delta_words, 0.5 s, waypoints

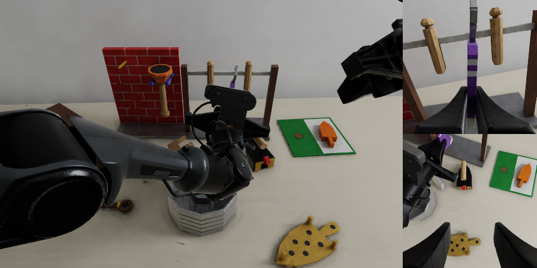R 206 178 312, -20 84 51, 95 4 32, 45. L 51 325 498, 9 10 99, 98 15 -11, 8. Camera 452, -1 62 78, 100 2 0

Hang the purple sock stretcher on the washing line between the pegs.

R right 3 down 1 tipaway 0 open 1 L right 3 down 15 away 20 tipnear 3 ccw 3 tipright 9 close 8
